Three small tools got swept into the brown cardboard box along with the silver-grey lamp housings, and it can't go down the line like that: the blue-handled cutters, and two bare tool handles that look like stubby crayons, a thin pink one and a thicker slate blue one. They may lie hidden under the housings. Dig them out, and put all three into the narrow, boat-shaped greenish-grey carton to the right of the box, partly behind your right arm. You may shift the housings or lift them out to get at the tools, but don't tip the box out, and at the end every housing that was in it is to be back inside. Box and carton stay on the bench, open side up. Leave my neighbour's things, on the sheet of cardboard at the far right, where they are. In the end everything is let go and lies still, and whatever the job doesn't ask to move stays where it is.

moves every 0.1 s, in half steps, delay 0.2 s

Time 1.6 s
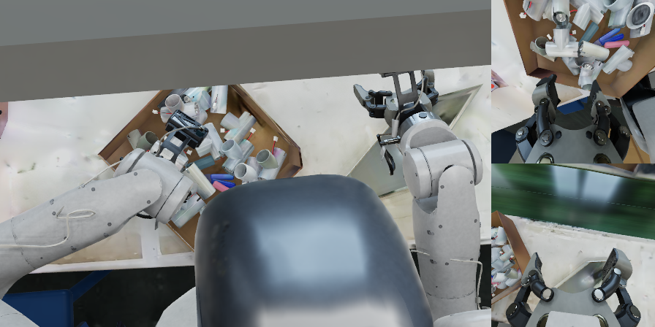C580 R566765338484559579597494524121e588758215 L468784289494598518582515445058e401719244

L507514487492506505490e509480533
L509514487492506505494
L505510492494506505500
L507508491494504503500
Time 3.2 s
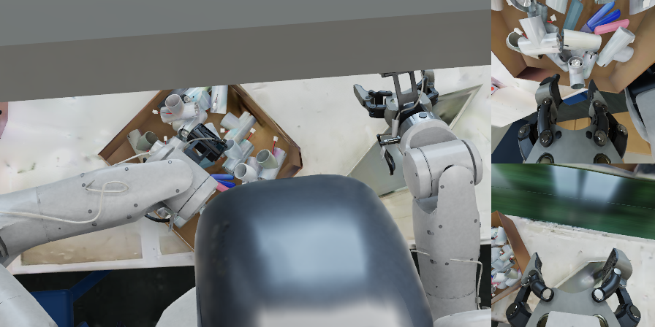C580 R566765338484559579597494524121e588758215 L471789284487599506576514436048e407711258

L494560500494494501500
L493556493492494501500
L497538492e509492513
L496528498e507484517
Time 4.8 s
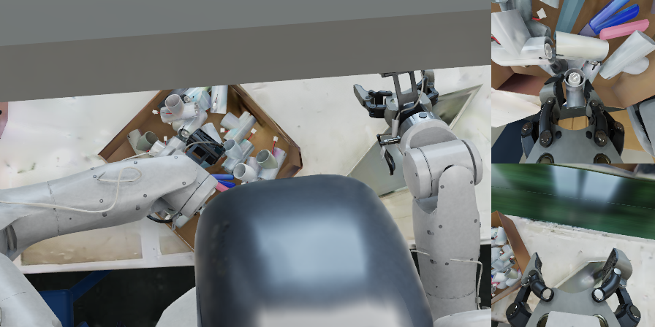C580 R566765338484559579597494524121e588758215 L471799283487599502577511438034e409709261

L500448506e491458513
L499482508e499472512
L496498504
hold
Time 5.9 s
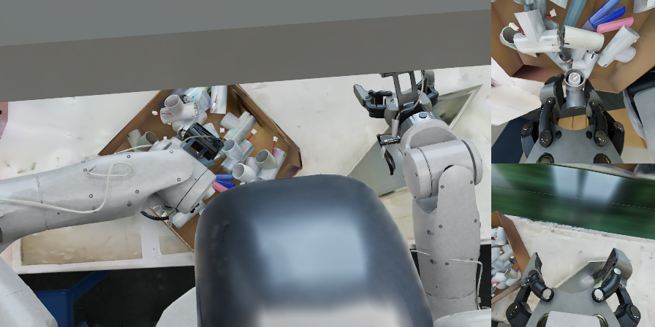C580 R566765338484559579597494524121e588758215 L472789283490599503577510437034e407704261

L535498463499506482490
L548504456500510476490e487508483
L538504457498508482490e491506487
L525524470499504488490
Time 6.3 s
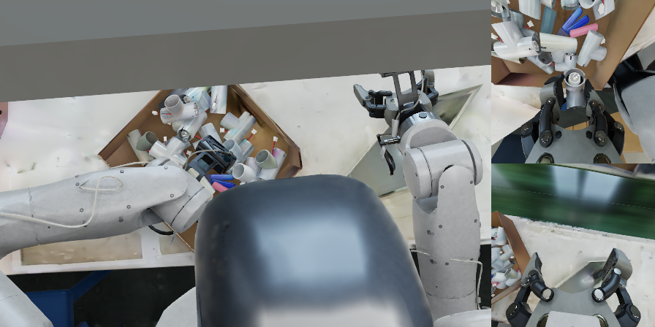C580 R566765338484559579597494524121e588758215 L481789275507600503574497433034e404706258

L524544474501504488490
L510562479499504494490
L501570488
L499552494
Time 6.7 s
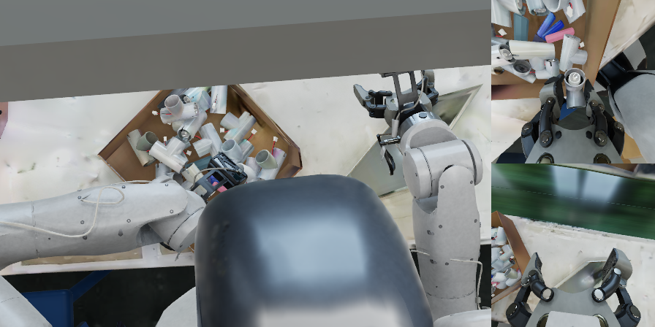C580 R566765338484559579597494524121e588758215 L486796270514599503571492430034e404709256

L499530494
L500512498498500500514
L500504498498500500510
L502500496500500500506
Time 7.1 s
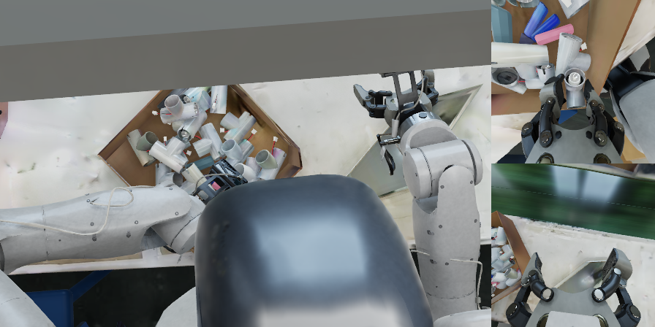C580 R566765338484559579597494524121e588758215 L485803270514599503572492431035e405712255

hold
hold
hold
L494466498
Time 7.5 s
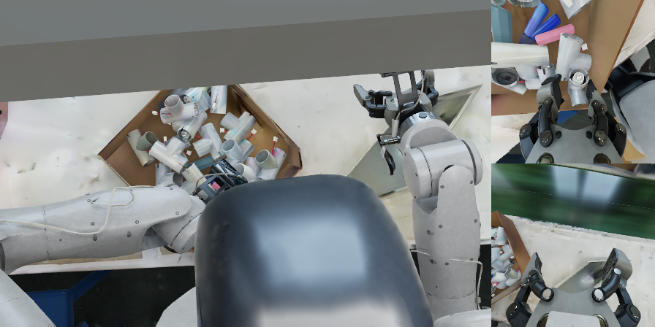C580 R566765338484559579597494524121e588758215 L486803270514599503572492431043e405712255

L490432497
L487434517503496514507e501480514
L488452529502492528507e534488545
L502474520503496516500
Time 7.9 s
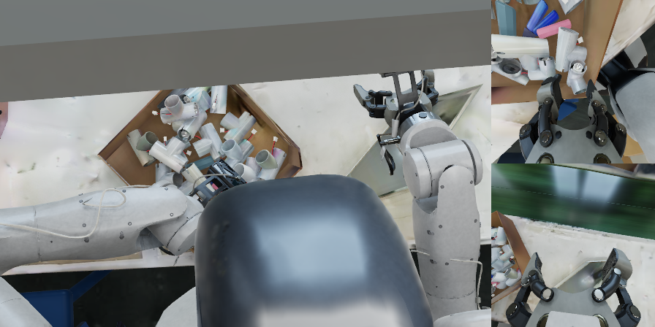C580 R566765338484559579597494524121e588758215 L483794269508600502573495432045e404709256

L505490514
hold
hold
hold
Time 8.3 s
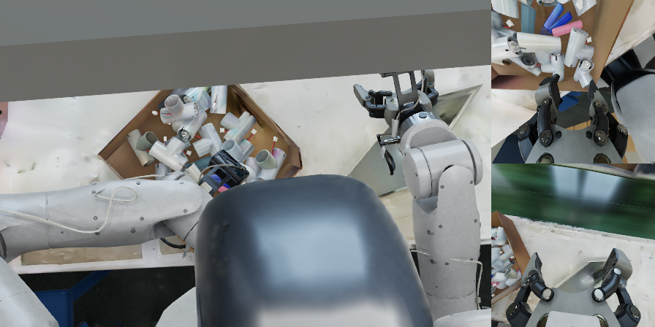C580 R566765338484559579597494524121e588758215 L484791272502600503574501433049e409708261

L497504508500500504500e505496508
L494512524497500510500e524490526
L488520549495500518500e544478548
L482518577494498526500e565464564
L475508602499496532500e581450569
L472492620503494534500e589440566
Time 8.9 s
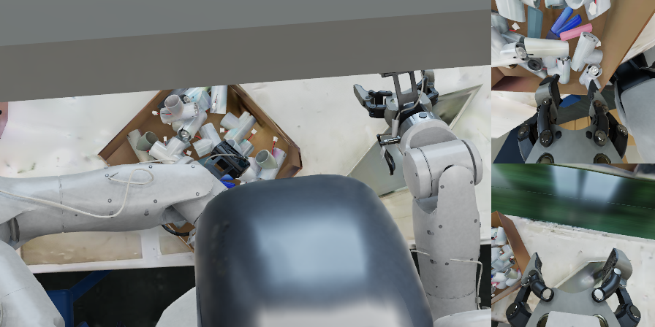C580 R566765338484559579597494524121e588758215 L481794280490599498574506433049e417703269

L473474626507492533500e590434556
L480458623512490527500e583436541
L486454601512492521500e568446528
L491466565509494513500e543464516
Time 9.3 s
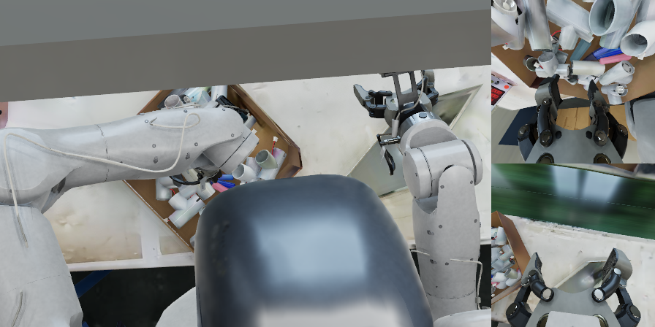C580 R566765338484559579597494524121e588758215 L477790303468595499574525438049e432693279

L496486528505498506500e518486505
L497498508
hold
hold
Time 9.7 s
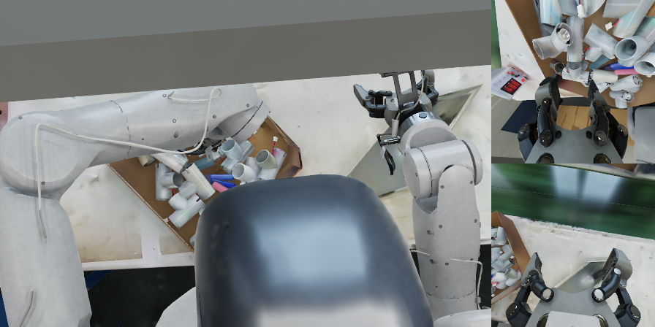C580 R566765338484559579597494524121e588758215 L476786311463593503574532441049e439688282

hold
L490524499
L480548500498498500500
L474560498
L474558498e508520499
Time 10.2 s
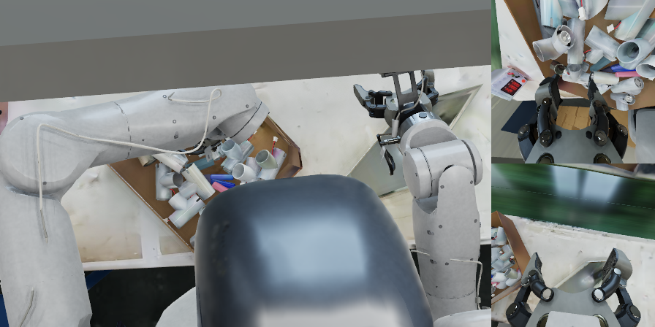C580 R566765338484559579597494524121e588758215 L475791311462593503574532441049e439690282

L484536497e510506501
L488520499
L492520503
L492520499
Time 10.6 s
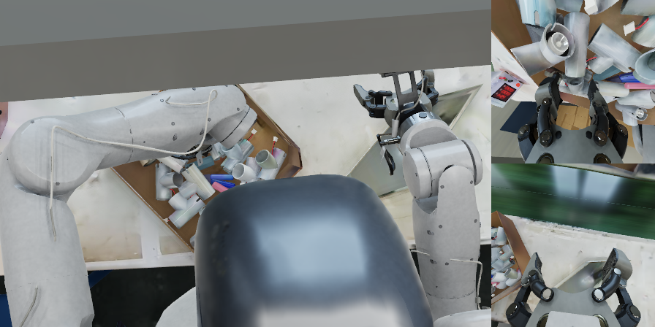C580 R566765338484559579597494524121e588758215 L471798312462593502575532441049e440693282

L496514498
L500506500500500500469
L500502500500500500469
L500500500500500500480
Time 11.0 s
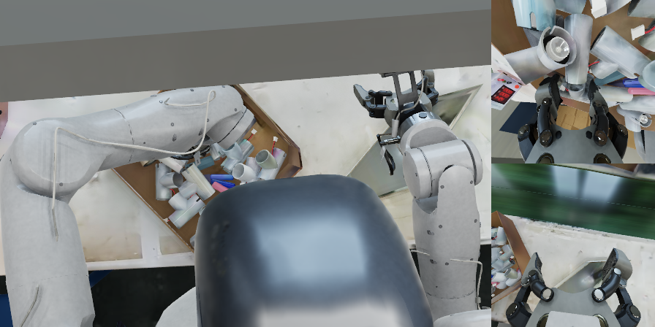C580 R566765338484559579597494524121e588758215 L470801312462593502575532441043e440695281

L500502498500500500486
L500502498500500500486
L500500500500500500486
L500490500
L500478500
L500462502
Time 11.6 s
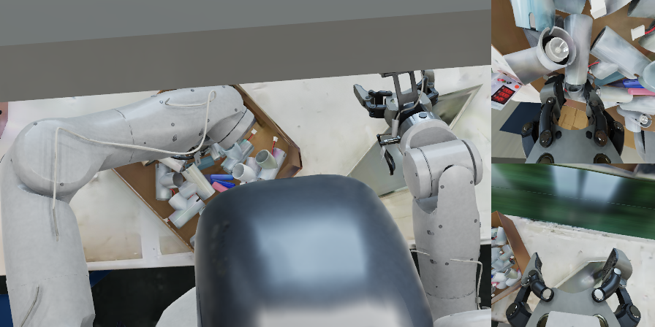C580 R566765338484559579597494524121e588758215 L470801311462593502574532441033e440694282

L500452504e496456504
L500468504e500466504
L498488506
hold
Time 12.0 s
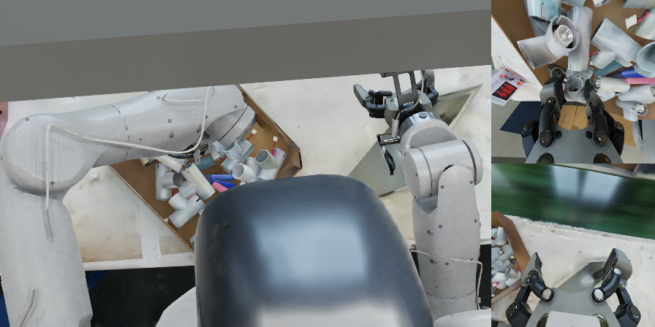C580 R566765338484559579597494524121e588758215 L470794312462593502575532441033e439690282

hold
hold
L491492487501504486490
L480486476500510472490
L468482471501508468490
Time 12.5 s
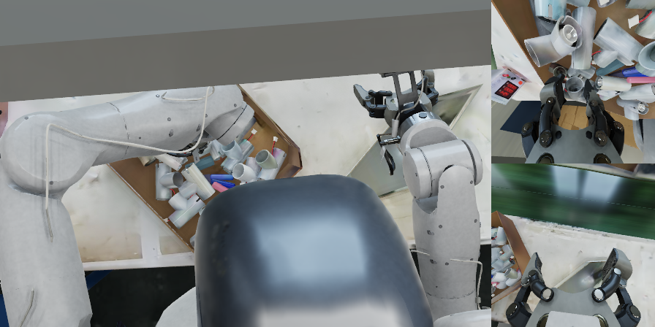C580 R566765338484559579597494524121e588758215 L470794311464593502575530441033e437688281

L472482472503508466490
L472482470501510466490
L470480471501508468490
L472482474503508468490
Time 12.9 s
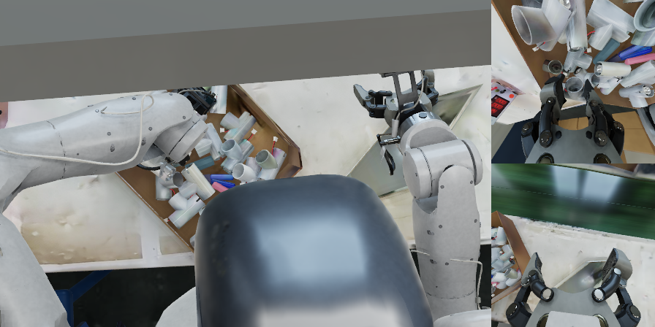C580 R566765338484559579597494524121e588758215 L464791304490599505574510434033e415683272

L472486474503508468490
L474510478500506476490
L479534484501504484490
L489558489501500492490
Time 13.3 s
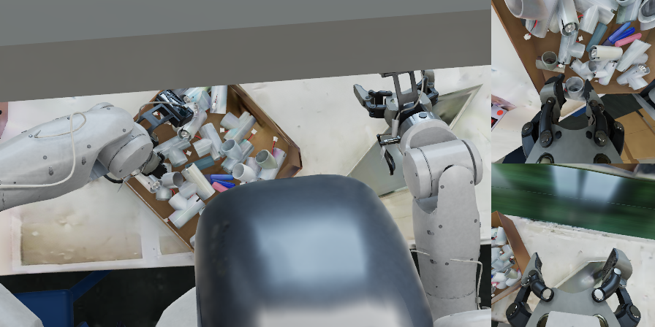C580 R566765338484559579597494524121e588758215 L459789299513599506570495429033e402683261

L491568491
L496548496
L498526496
L500518500
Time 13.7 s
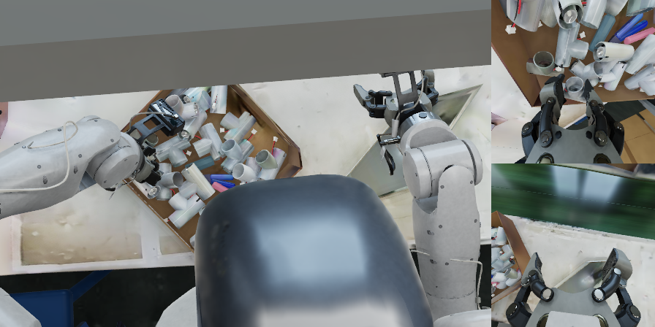C580 R566765338484559579597494524121e588758215 L458799298516598507570493429033e400687259

L500512500498502500514
L498504498498500500510
L498500500500500500507
hold
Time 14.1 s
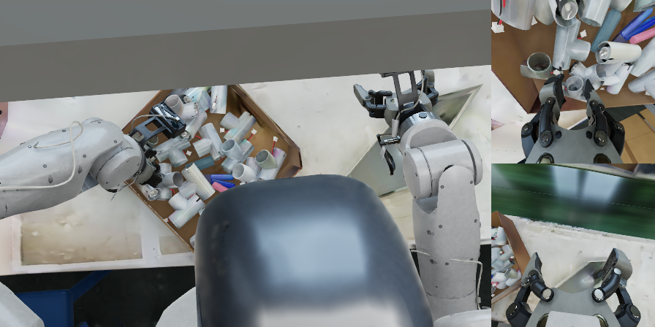C580 R566765338484559579597494524121e588758215 L458802298516598506570493429042e401688260

hold
hold
L494478498
L492454497
L504450500503504514540
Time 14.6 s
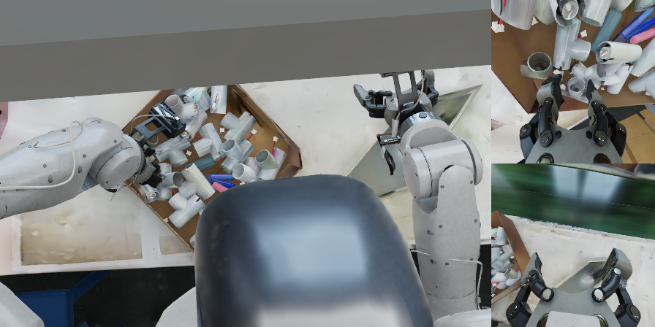C580 R566765338484559579597494524121e588758215 L457801297516599505570492429042e401687260

L518456499506508527540
L524474498505508516528
L512490501502504504509
hold
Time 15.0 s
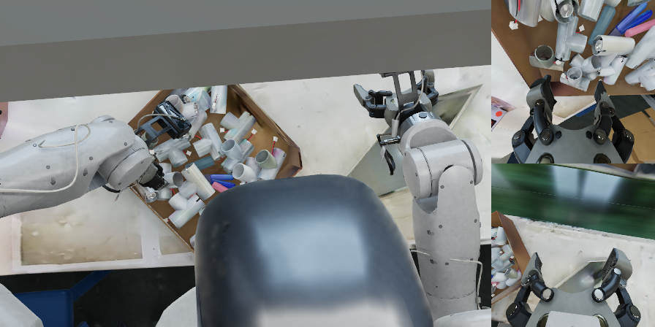C580 R566765338484559579597494524121e588758215 L458794297506600507568501427078e402684261

hold
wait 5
L510504501500502506500e511506511
L534510499502508518500e541524538
L575510490504514528500e575546560
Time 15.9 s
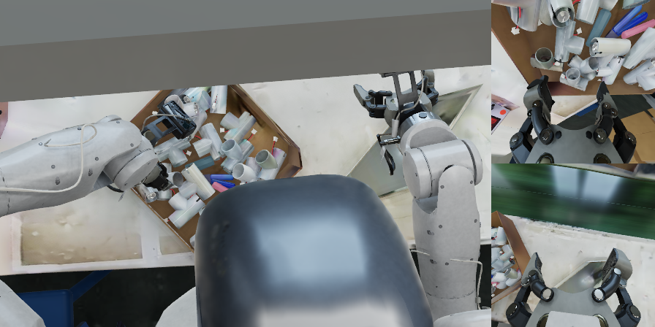C580 R566765338484559579597494524121e588758215 L459793297502600507567504426083e406685265

L611506473504512528500e597562564
L624500462504508518500e598562552
L593500464500504506500e568544530
L544502482e529520510
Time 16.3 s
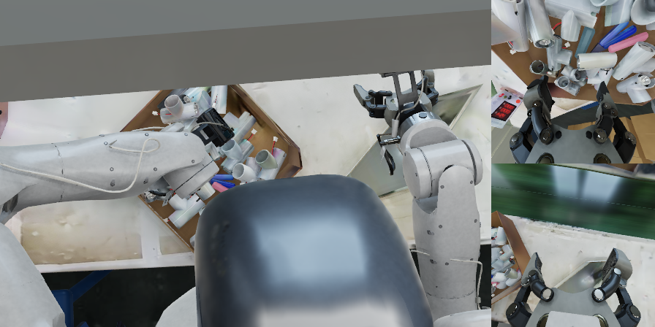C580 R566765338484559579597494524121e588758215 L477793294482598512560520423083e418692273

L508502497
hold
hold
hold
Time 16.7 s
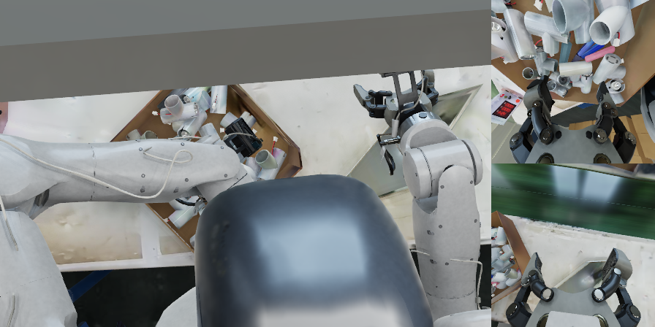C580 R566765338484559579597494524121e588758215 L482794291482598511560520422083e425697276

L498524500
L494548503
L490548501
L492534499
L496528502
L496528502
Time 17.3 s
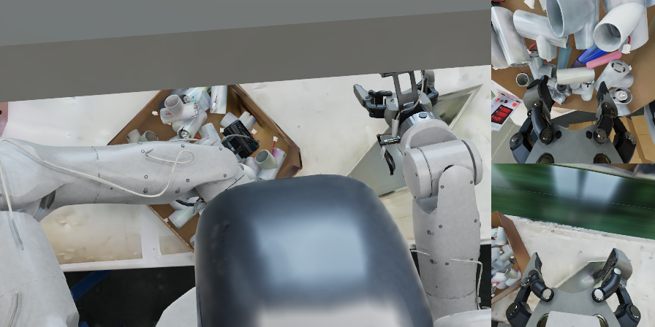C580 R566765338484559579597494524121e588758215 L481801292482598511560520423083e426700276

L496520500
L498512498
L500506498500498500475
L500504498500498500475
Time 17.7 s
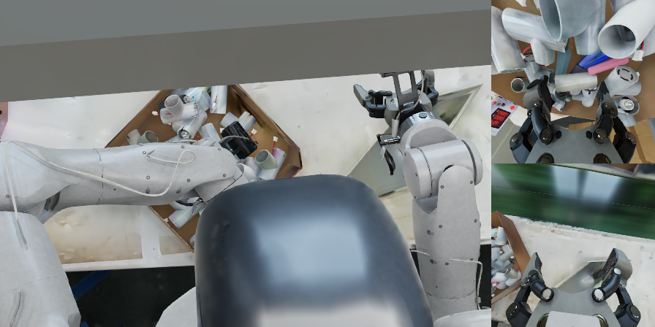C580 R566765338484559579597494524121e588758215 L480805293482598511560520423083e426702275

L502502500500500500485
L500502500500500500486
L500502500500500500486
L500502500500500500486
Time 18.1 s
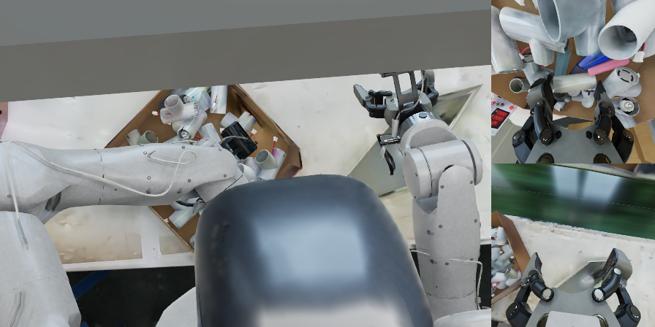C580 R566765338484559579597494524121e588758215 L480805293482598511561520423073e426702275

L504490496
L507480491
L504450494
L502426500
L501448508
L501480506
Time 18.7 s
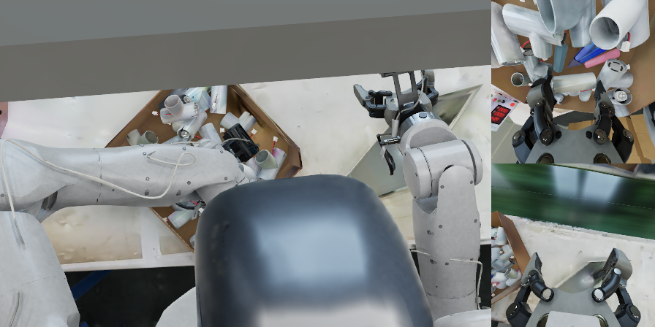C580 R566765338484559579597494524121e588758215 L481797291482598510560520423073e425699276

L498496502
L498498500
L498498500
hold
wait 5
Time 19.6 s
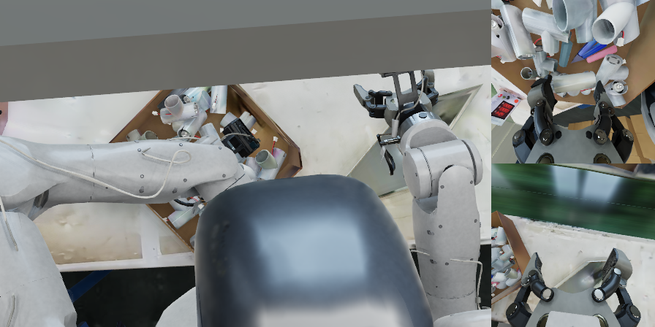C580 R566765338484559579597494524121e588758215 L481795292482598511560520423071e424696276

hold
L485486487497506490490
L472474474494512477490
L457478464492510473490
L451486458492510475490
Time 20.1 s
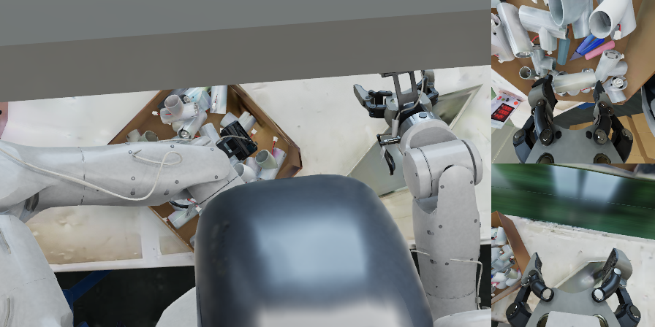C580 R566765338484559579597494524121e588758215 L479793289488599510558515420070e419695273

L463516467493506485500
L477542482497502492500
L491542489
L500500500
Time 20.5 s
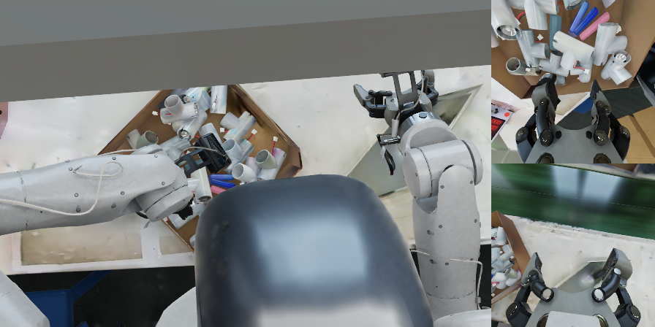C580 R566765338484559579597494524121e588758215 L471794283504600506554503416059e404693263

L500500500
L500504502
L496508496
L500504498
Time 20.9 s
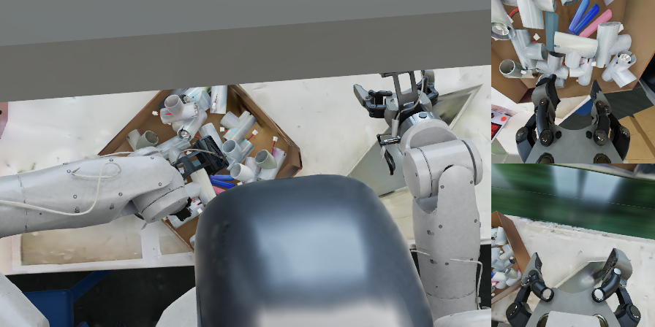C580 R566765338484559579597494524121e588758215 L470796283504600505555502416059e404694262

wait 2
L504502502498516504500
L507502507496532506500
L511498513496538506500
L509498515497538508500
